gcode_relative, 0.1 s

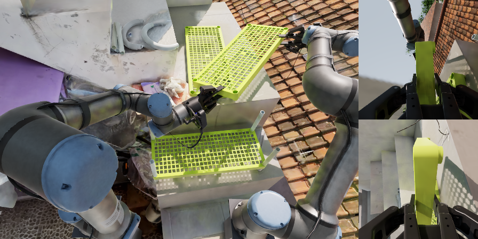R 759 -495 404, 31 93 -22, -12 -20 -97, 32. L 432 -181 383, 54 -83 10, -12 -19 -97, 32. Camera -153 -29 1019, 57 2 -82, 3 -100 0

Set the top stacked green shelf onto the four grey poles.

T1 G91 G1 X-1.7 Y-2.4 Z0.5 A0.0 B0.1 C-0.3 S0.3
T2 G91 G1 X0.4 Y-0.1 Z-0.3 A-0.1 B0.0 C-0.3 S0.1
